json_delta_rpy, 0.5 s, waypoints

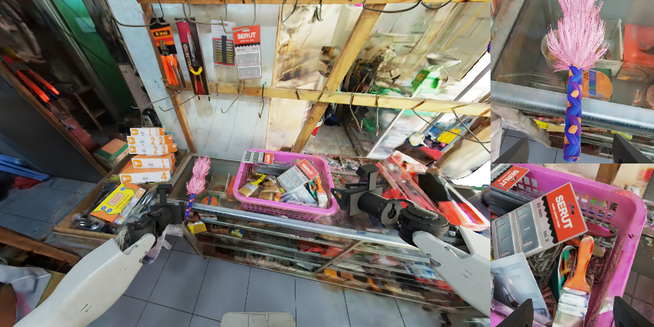R 461 -250 246, 83 21 -51, 24 -97 0, 53. L 472 334 131, 77 0 -64, 0 -100 0, 57. Base. Head 0 46. Camera 158 61 678, 70 1 -71, 0 -100 -1

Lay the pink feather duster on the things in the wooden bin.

{"right": {"grip": 0.60}, "left": {"position": {"x": 0.1, "y": -0.2, "z": 0.2}, "grip": 0.63}, "base": {"forward": 16.3, "left": -19.1, "turn_left": 0.3}}
